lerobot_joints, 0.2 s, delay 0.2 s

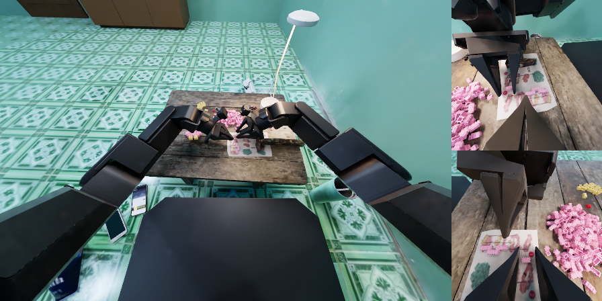R joints -40 25 45 -75 -47 60 46, 544 -33 20, -1 76 -65, 100 2 1, 26. L joints 36 -19 -37 73 48 -72 -44, 510 2 35, -14 -86 -50, -99 16 1, 0. Torso joints 340. Base. Camera 218 24 439, 50 -1 -86, 1 -100 1
{"right_j1.pos": -39.9, "right_j2.pos": 24.9, "right_j3.pos": 44.5, "right_j4.pos": -75.4, "right_j5.pos": -46.9, "right_j6.pos": 60.3, "right_j7.pos": 45.5, "right_grip.pos": 26, "left_j1.pos": 35.6, "left_j2.pos": -19.3, "left_j3.pos": -37.1, "left_j4.pos": 73.3, "left_j5.pos": 48.2, "left_j6.pos": -71.7, "left_j7.pos": -44.0, "left_grip.pos": 0, "t1.pos": 340.0, "forward.pos": 0.0, "left.pos": 0.0, "turn_left.pos": 0.0}

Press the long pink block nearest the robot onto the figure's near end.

{"right_j1.pos": -39.6, "right_j2.pos": 24.7, "right_j3.pos": 44.5, "right_j4.pos": -75.1, "right_j5.pos": -46.5, "right_j6.pos": 60.4, "right_j7.pos": 45.5, "right_grip.pos": 27, "left_j1.pos": 35.6, "left_j2.pos": -19.3, "left_j3.pos": -37.1, "left_j4.pos": 73.3, "left_j5.pos": 48.2, "left_j6.pos": -71.7, "left_j7.pos": -44.0, "left_grip.pos": 0, "t1.pos": 340.0, "forward.pos": 0.0, "left.pos": 0.0, "turn_left.pos": 0.0}
